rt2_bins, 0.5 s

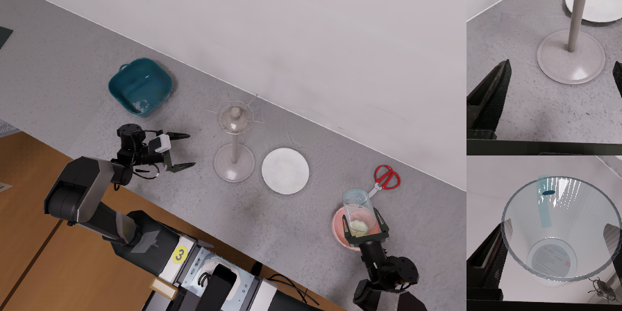R 369 -293 157, 82 52 -26, -58 72 -39, 80. L 311 265 161, 62 -71 -33, -75 -66 -1, 88. Camera 128 7 990, 27 14 -95, 46 -89 0

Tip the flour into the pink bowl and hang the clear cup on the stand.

0 135 142 153 84 123 131 141 128 128 128 128 128 128 0
